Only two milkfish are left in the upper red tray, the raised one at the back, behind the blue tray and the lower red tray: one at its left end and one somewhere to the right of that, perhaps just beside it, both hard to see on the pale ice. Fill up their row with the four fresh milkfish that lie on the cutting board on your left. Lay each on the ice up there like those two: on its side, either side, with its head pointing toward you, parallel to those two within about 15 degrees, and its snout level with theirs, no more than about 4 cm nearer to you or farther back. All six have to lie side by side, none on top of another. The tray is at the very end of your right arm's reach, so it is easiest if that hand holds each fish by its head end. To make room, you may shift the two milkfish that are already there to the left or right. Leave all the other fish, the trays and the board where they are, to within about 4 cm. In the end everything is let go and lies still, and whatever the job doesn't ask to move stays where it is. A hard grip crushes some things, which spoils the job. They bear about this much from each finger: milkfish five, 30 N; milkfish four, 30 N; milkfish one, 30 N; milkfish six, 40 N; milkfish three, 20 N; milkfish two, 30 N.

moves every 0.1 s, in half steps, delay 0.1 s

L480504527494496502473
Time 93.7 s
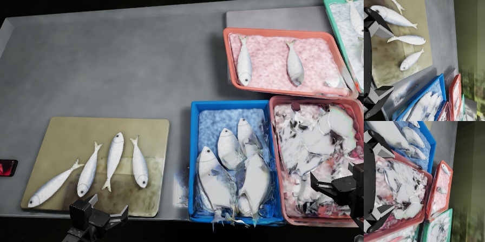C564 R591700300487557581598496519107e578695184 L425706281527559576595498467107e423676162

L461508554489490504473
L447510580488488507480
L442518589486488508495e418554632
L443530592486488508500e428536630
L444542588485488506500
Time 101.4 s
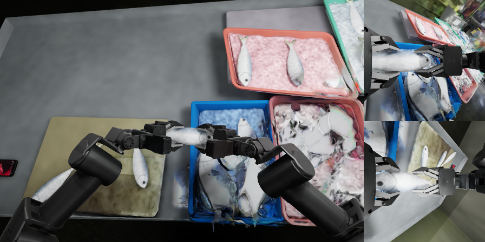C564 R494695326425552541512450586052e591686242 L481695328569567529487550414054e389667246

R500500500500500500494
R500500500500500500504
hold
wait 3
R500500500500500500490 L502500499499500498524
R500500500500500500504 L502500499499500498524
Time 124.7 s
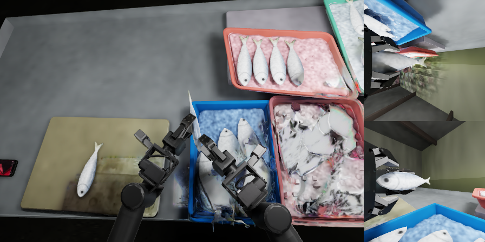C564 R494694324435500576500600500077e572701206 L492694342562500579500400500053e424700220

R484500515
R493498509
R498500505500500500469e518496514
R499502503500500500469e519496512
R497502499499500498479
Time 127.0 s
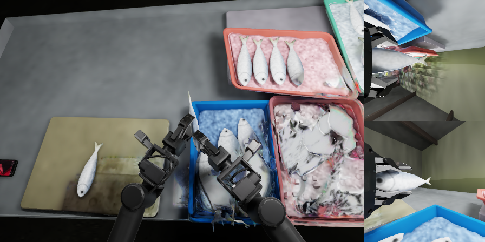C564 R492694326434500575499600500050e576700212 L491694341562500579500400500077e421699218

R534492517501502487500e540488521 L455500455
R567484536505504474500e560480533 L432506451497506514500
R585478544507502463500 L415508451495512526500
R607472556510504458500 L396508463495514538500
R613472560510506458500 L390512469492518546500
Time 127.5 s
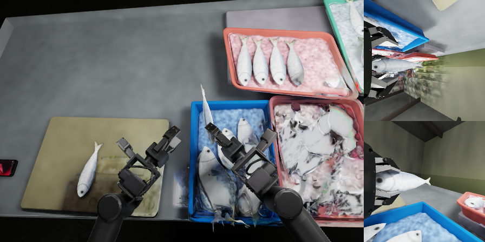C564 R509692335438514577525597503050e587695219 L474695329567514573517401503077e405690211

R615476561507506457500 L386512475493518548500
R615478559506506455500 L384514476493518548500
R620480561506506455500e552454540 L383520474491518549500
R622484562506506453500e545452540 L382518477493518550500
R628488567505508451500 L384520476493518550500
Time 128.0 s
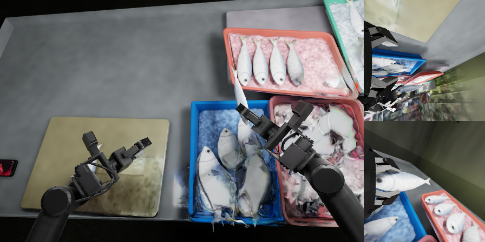C564 R538688349451534580562578505050e603683229 L445700321565549558558418503077e382668213

R630486566503508452500 L384522476493518548500
R627492565501508452500 L386524475493518548500
R627496565500508451500 L386524475493516550500
R627500563500506451500 L386526475493514550500
R626498566499508451500e503458548 L388526476494514547500
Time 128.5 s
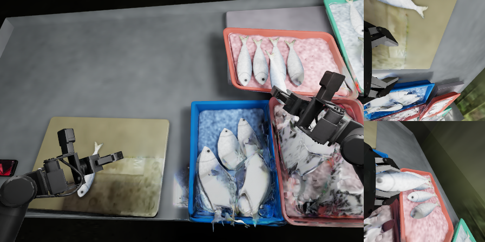C564 R571689365474550583590543502050e611669240 L416708314544578545588452496077e374652215

R625502564497510452500e495462549 L388526476494514547500
R618502562498508456500 L390528476494514547500
R606506554498506460500 L399528476497512544500
R592508546497506465500 L408528477499512541500
R559504531498506477500 L437520481498508529500
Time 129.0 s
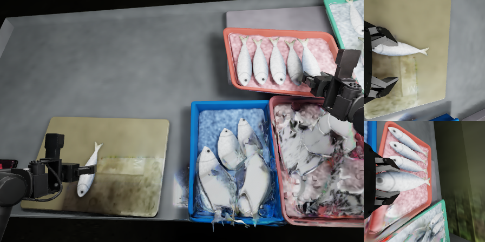C564 R600691379501557582600504495050e611660251 L387716308512592538599493485077e373648214

R532500518498504490500 L463512488498504516500
R514498508 L483506494498502507500e497486497
R507498502 L497500497e497488499
hold
hold
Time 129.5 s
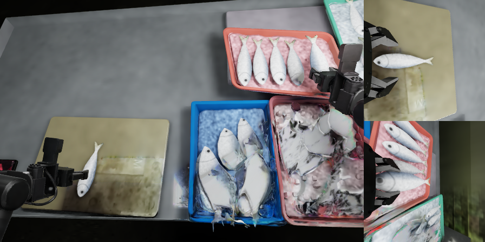C564 R603692381505558582600500494050e609658255 L382718306506593537599500484077e372646214

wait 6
R505522518 L501526513
R507542534 L502554523
R503556537 L502574523
R505556535 L502580523
R505548524 L498570518
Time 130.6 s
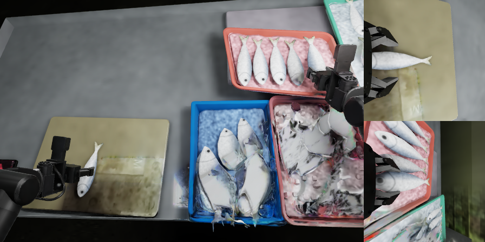C564 R605701388505557582600500494050e604658259 L384729313507592538599499484077e372641221

R502540512 L495558510
R500526504 L493540505
R498520501 L488532492496502506500
R498514501499498498514 L496520489
R499512498499498498510 L499506496
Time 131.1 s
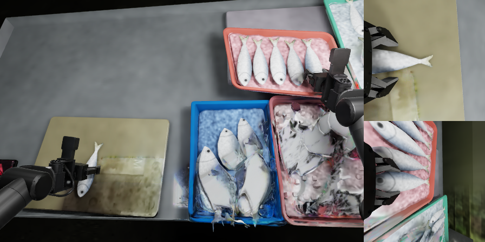C564 R605707390506557582600500494053e600659262 L384738315506593537599500483077e373629234

R499508496500500500506
R499506498
R499506498
R499504498
L498500501500500500470
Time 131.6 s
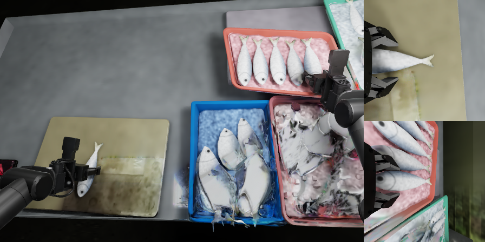C564 R605707390506557582600499494059e600660261 L383738315506593537599500483077e373628235

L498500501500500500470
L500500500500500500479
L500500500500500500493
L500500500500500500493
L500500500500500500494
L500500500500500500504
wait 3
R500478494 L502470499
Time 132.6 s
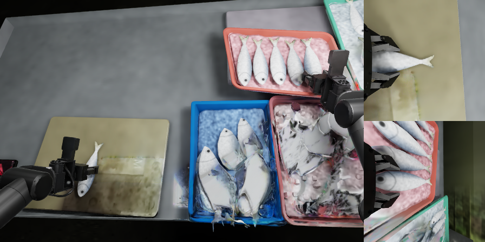C564 R605708390506557582600500494059e601660260 L383738315506593537599500484054e372631233

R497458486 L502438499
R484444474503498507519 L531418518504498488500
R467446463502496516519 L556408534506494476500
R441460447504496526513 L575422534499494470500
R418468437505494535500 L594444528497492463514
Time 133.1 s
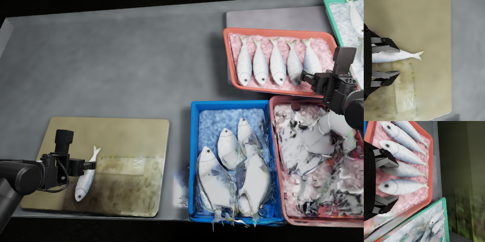C564 R599697383499557582599509495076e606660256 L391723316516592536598489486048e372639225

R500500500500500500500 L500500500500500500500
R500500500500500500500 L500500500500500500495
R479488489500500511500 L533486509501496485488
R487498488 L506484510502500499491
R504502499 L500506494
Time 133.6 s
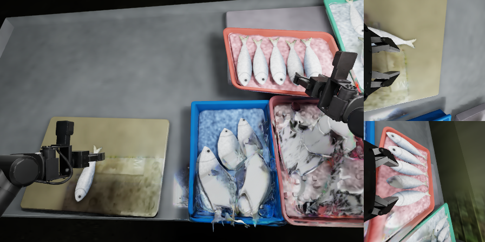C564 R591694378491556583598520497077e609663251 L399717320525590537597478488049e371632229

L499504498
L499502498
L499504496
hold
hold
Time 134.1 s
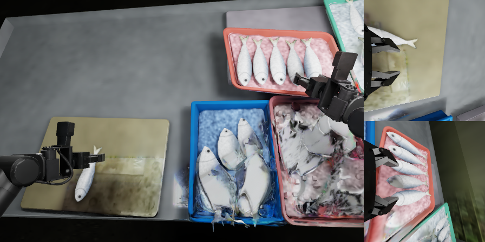C564 R591694378491556583598520497077e609663250 L399718320524590536597478488048e372633229

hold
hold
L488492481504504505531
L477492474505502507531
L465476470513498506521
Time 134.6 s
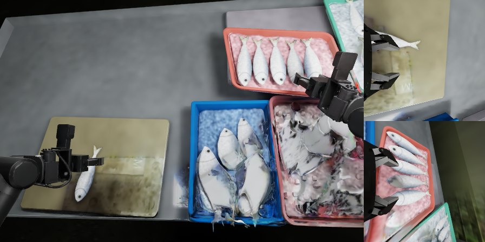C564 R592694378492556583598520497077e609663250 L397718316523591536597481487074e373642222

L439480446517502517506
L430498424518504519500
L439510431515502518500
L453516443510502515500
L474512465505502509500e507492452
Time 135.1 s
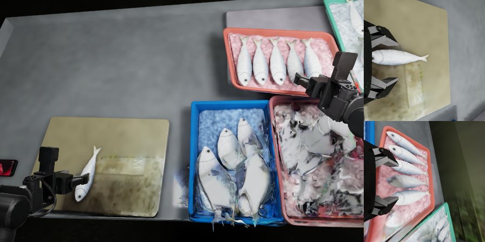C564 R592694378492556583598520497077e609663250 L383718302511588547598497482079e377656202

L487508483
L496502495
hold
hold
hold
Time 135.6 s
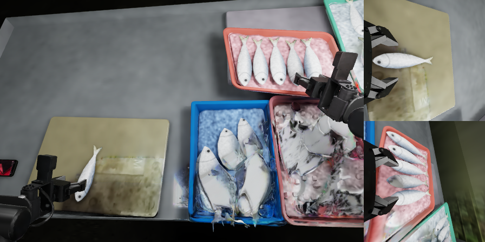C564 R592694378492556583598520497077e609663250 L380719299509587548598500482079e378656197

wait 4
L500524517
L502550533503502501500
L507568540
L509572540
L508560533
L507548525
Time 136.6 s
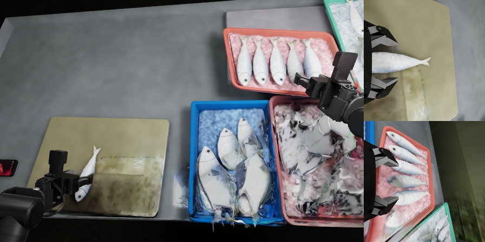C564 R592694378492556583598520497077e609663250 L381733309509586550598501481079e376657205

L505530518
L502518510
L501508504
hold
L501500502500500500468
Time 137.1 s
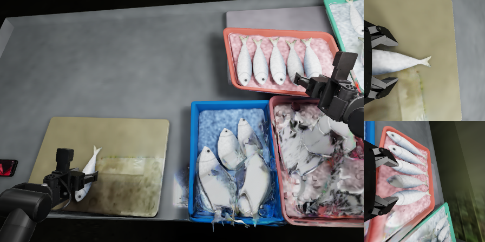C564 R592694378492556583598520497077e609663250 L382738311509587549598500481079e376658209

L501500502500500500468
L500502500500500500478
L500502500500500500493
L500500500500500500494
L500500500500500500494
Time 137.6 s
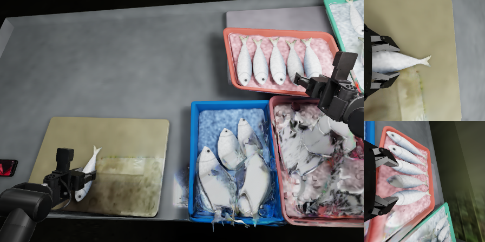C564 R592694378492556583598520497077e610664249 L382738311509587549598500481054e376657209

L500500500500500500504
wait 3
R471492479502498512500 L500470500
R444486459503496525500 L503438501
R425488443502494533500 L526418512500498489500
R417486435501494536500 L548416518499496481500
R412488431502492538500 L578426530499492468500
R412490431502494538500 L602434538497490458500
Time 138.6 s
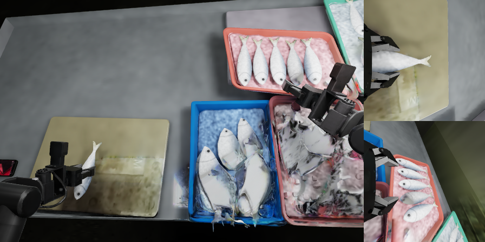C564 R572689365472548583588548502077e610671239 L392721313520586547598485485053e376657211

R413496430500494539500e479556444 L613446538496490455500
R409496430500494539500e470560445 L615450537497488454500
R412500431498496539500 L617454537497488454500e522542535
R410500432498494539500 L619458538499490453500
R410504432498494539500 L622458539500490451500
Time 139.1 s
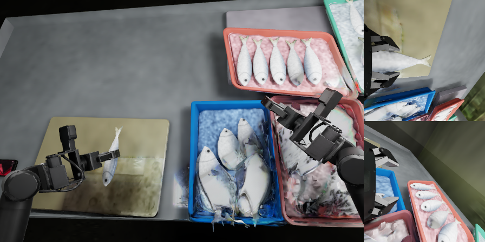C564 R550688348454535581566575505077e605683225 L423709322549572548584445496053e380665220

R410504432498494539500 L621462535500488451500
R409508430496494540500 L622466533500488451500
R411508429496496540500 L625466531501490452500
R408514428494496541500e431542432 L624468532503490452500
R408516428493494539500e427538432 L625468531504490449500
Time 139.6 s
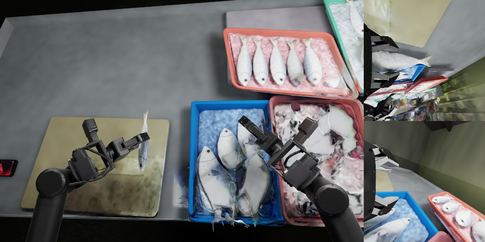C564 R527689331441518579536593506077e593693210 L453700331569545556552415504053e394681224

R409518430493494539500 L625472531506490448500
R412520431492496540500 L625474531507490452500
R421520438492496535500 L620476529507492452500
R433518447494496528500 L616478529508492454500
R457514467494498517500 L588486522504492466500
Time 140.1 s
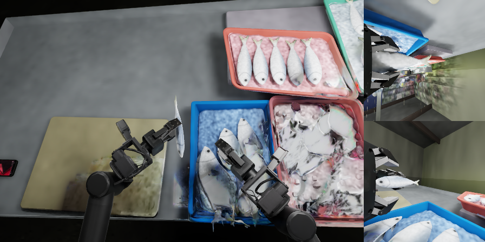C564 R506692316435501576505600502077e579698197 L484695340575509565511401501053e415696225

R476510481495498510500e505498492 L568488515503496475500
R493502494e515496501 L531492509503498486500
R496502495 L511496502
L499496503
L500496500
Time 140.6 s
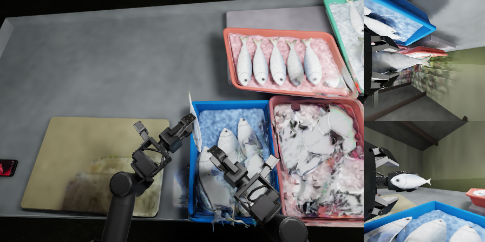C564 R503694313434500575501600500077e577698195 L492694342575500566500400500053e425700226

L500494500
L500496500
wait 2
R482498520
R466498539500502500500
R457494551
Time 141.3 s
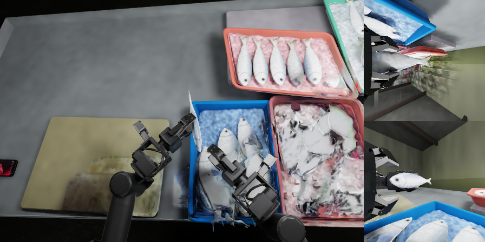C564 R500694317435500576500600500077e576699198 L492693341575500566500400500053e425700226

R455496551e484510564
R465496543e499504558
R473496530
R485498516
R493498509
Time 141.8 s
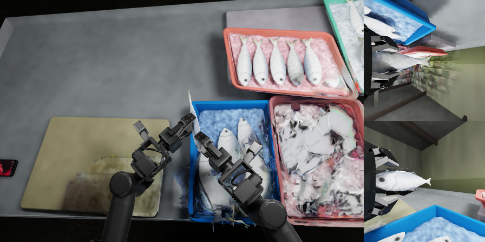C564 R492693326435500576500600500077e572701209 L492693341575499566500400500053e425700226

R498502505502502499469e518496514
R499502503502502499469e520496514
R497502499499498498479
R498500501500498500494
R498500501500500500495
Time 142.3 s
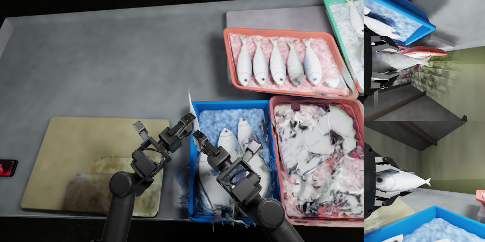C564 R492693326435499576500600501052e574701211 L492693342575499567500400500053e425700226

R498502501500500500495
R500500500500500500495
R500500500500500500506
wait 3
R500500500500500500504 L502500499500500500525
L502500499500500500525
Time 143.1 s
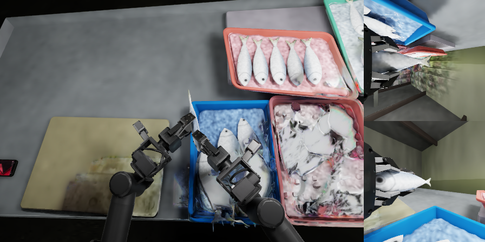C564 R492693326435499576500600501051e573701211 L492693342575499567500400499060e425700226

L500502500498500501518
L496504501
L496502501
L496502501
L497502503
L492502497
L486500490
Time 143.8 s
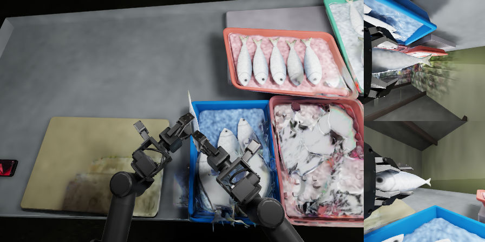C564 R492693326435500576500600501051e575700212 L492693341575500566500400500078e424700225

R518496508502500493500 L467500474
R536494516501502487500e541488518 L453500462
R572486532504504477500e562480528 L433498459e444484455
R592480538507502467500 L422494459e439478457
R613476549509504462500 L412492467
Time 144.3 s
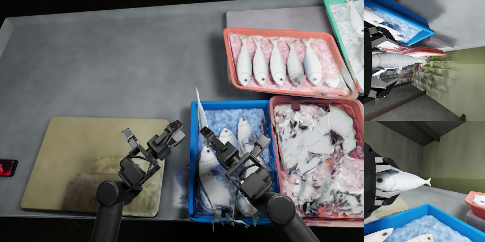C564 R504692331437509577516599502051e585696216 L478692333575500566499400500078e415697218

R618476551508506460500 L411488474
R621478554508506459500 L413486480
R619480553506504459500 L420486481
R624484555505506457500e553456531 L446494488
R623486554505506457500e546456530 L467498493
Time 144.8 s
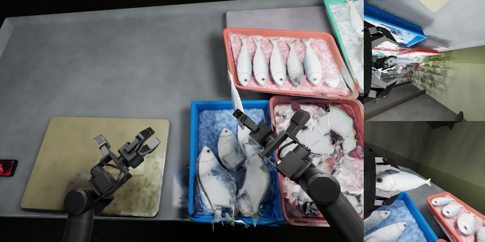C564 R531688342444525579548588506051e602686223 L460688328575500566500400500078e404691212

R624488555504508460500 L487500494
R626490555503508458500 L495500498
R623494554501506459500
R626494555501506459500
R623498554501508457500
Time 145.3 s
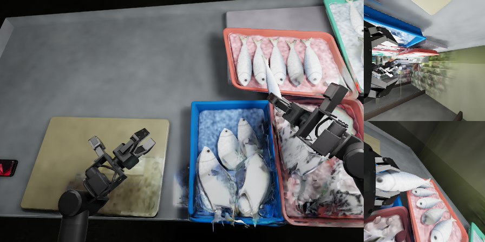C564 R565687357462543582579561505051e613672232 L457688327575500567500400500078e402690211

R623500554499508458500e512462538
R621502552498506460500e505466541
R621500554498508462500
R622502552500508460500
R622506550497508458500
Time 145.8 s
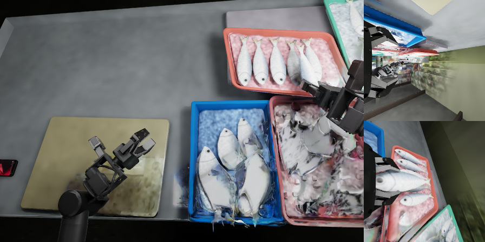C564 R596689370486554583596527499051e615662242 L457688327575500567500400500078e402690211

R612510547497508463500
R603508546498508467500
R572508532497506475500
R546502521498504484500
R521500511499500492500
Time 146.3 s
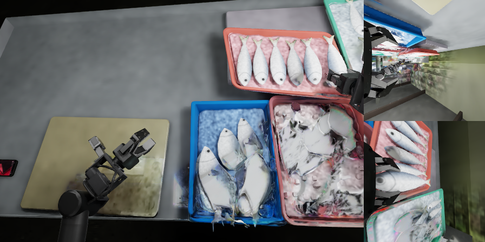C564 R618692379505558582600501494051e614655250 L457688327575500567500400500078e402690211

R508500503
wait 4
R504500500
R503498501
Re494508502
Re494508502
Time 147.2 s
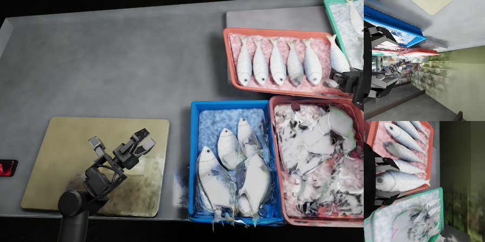C564 R620691379506558581600499494051e613655251 L457688327575500567500400500078e402690211

hold
hold
hold
hold
hold
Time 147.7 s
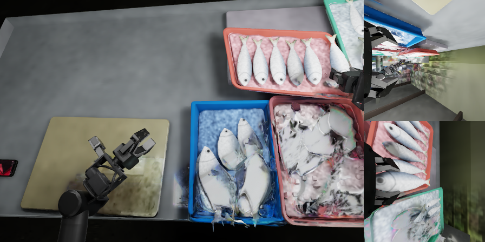C564 R619691379505558582600500494051e613655251 L457688327575500567500400500078e402690211

hold
hold
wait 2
R500522517
R502544533
R500558539499498503500
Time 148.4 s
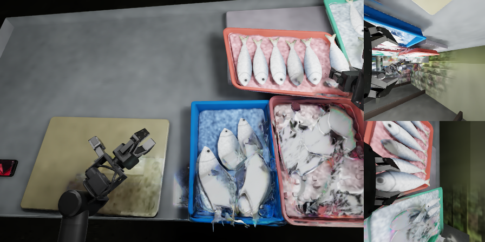C564 R619696382505557582600499494051e610656254 L457688327575500567500400500078e402690211

R503554537
R505544524
R501536513
R502526506
R503520501
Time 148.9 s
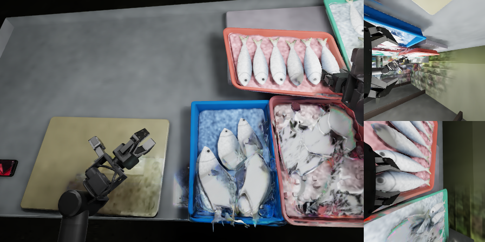C564 R619707388503558582600501495051e603657261 L457688327575500567500400500078e402690211

R504510500500500500514
R504504500499500498510
R502502499499500498506
hold
hold
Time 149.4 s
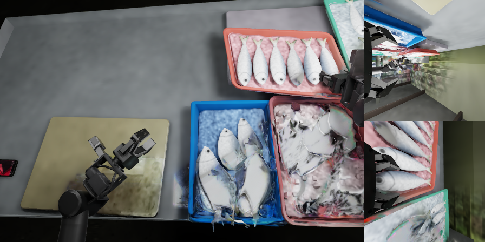C564 R620707388503557582600500496060e602657262 L457688327575500567500400500078e402690211

R501504497
R501504497
hold
hold
hold
